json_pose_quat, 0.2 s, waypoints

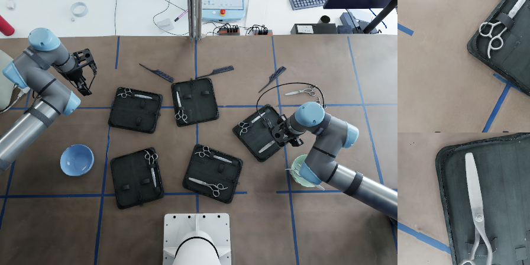R 434 -389 49, 6 -9 -99, 90 45 2, 57. L 654 467 111, 0 0 -100, -90 -43 0, 72. Camera 149 1 1041, 29 -1 -96, -3 -100 1
{"right": {"position": [0.434, -0.389, 0.049], "rotation": [0.052, 0.526, 0.848, -0.023], "gripper": 0.057}, "left": {"position": [0.654, 0.467, 0.111], "rotation": [0.002, -0.846, 0.533, 0.000], "gripper": 0.072}}

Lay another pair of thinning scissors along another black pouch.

{"right": {"position": [0.434, -0.387, 0.033], "rotation": [0.053, 0.526, 0.849, -0.024], "gripper": 0.046}}
